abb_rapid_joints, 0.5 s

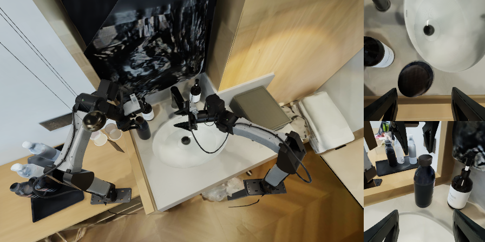R joints 46 101 79 6 -39 -12, 280 45 180, 6 97 -22, 100 -6 1, 60. L joints -19 91 109 -88 25 45, 277 229 192, 14 -49 -86, -93 -35 5, 59. Camera -102 46 889, 46 -3 -89, -6 -100 0
T_ROB_R: MoveAbsJ [46.3,100.8,78.7,5.5,-39.1,-11.6], vmax, fine, tool0;
T_ROB_R: g_MoveTo 59.8;
T_ROB_L: MoveAbsJ [-19.3,91.4,108.5,-88.3,24.5,45.1], vmax, fine, tool0;
T_ROB_L: g_MoveTo 59.3;

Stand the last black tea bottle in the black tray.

T_ROB_R: MoveAbsJ [46.3,100.9,78.1,5.8,-39.1,-10.5], vmax, fine, tool0;
T_ROB_R: g_MoveTo 59.9;
T_ROB_L: MoveAbsJ [-20.9,95.8,115.0,-90.5,20.6,45.5], vmax, fine, tool0;
T_ROB_L: g_MoveTo 59.9;
